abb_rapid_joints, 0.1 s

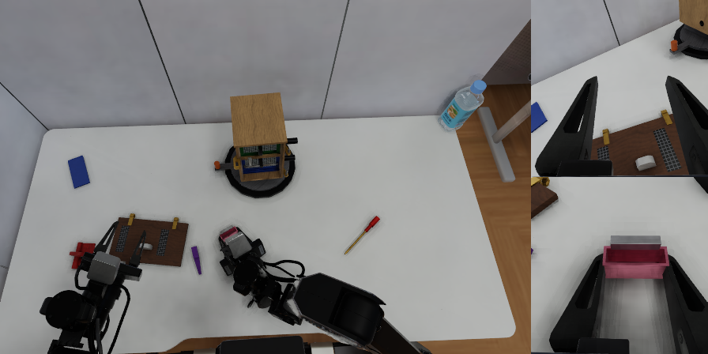R joints 61 131 -49 -60 -30 11, 319 69 13, 82 45 -34, 48 -88 0, 44. L joints -11 70 -7 -60 -6 17, 289 259 178, 96 -28 -10, -29 -91 -29, 55. Camera 72 -12 879, 42 -1 -91, -5 -100 -1
T_ROB_R: MoveAbsJ [60.8,130.6,-48.7,-60.1,-29.7,10.7], vmax, fine, tool0;
T_ROB_R: g_MoveTo 43.6;
T_ROB_L: MoveAbsJ [-10.8,69.5,-7.0,-59.9,-5.8,16.9], vmax, fine, tool0;
T_ROB_L: g_MoveTo 54.8;

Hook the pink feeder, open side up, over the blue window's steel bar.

T_ROB_R: MoveAbsJ [61.2,128.3,-49.0,-57.5,-30.0,10.8], vmax, fine, tool0;
T_ROB_R: g_MoveTo 0.0;
T_ROB_L: g_MoveTo 55.2;
